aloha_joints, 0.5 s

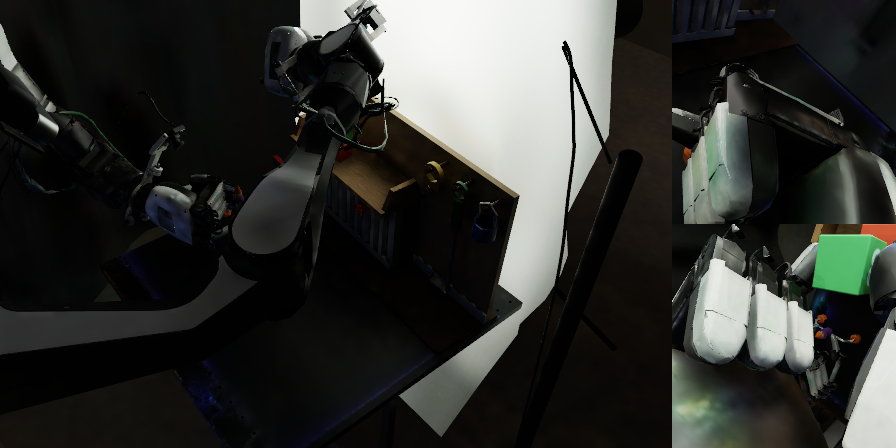R joints 11 -95 104 -126 56 -15, 585 63 286, 42 8 -90, 18 -98 0, 28, tips 37 98 65, 38 43 71, 24 73 2, 39 70 -12, 51 69 -27. L joints 61 -58 63 34 -58 134, 446 147 90, 90 -4 -43, -6 -100 -3, 17, tips 12 -96 85, 10 -53 86, 14 -77 23, 30 -77 13, 48 -76 3. Camera 55 -595 775, 47 58 -67, 77 -63 0
[1.063, -1.005, 1.094, 0.599, -1.017, 2.335, 0.17, 0.012, -0.096, 0.085, 0.010, -0.053, 0.086, 0.014, -0.077, 0.023, 0.030, -0.077, 0.013, 0.048, -0.076, 0.003, 0.196, -1.665, 1.814, -2.203, 0.982, -0.268, 0.29, 0.037, 0.098, 0.065, 0.038, 0.043, 0.071, 0.024, 0.073, 0.002, 0.039, 0.070, -0.012, 0.051, 0.069, -0.027]

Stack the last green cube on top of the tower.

[1.063, -1.005, 1.094, 0.599, -1.018, 2.335, 0.00, 0.012, -0.096, 0.085, 0.010, -0.052, 0.086, 0.014, -0.077, 0.023, 0.030, -0.077, 0.013, 0.048, -0.076, 0.003, 0.184, -1.720, 1.928, -2.173, 1.028, -0.317, 0.00, 0.037, 0.098, 0.065, 0.038, 0.043, 0.071, 0.024, 0.073, 0.002, 0.039, 0.070, -0.012, 0.051, 0.069, -0.027]
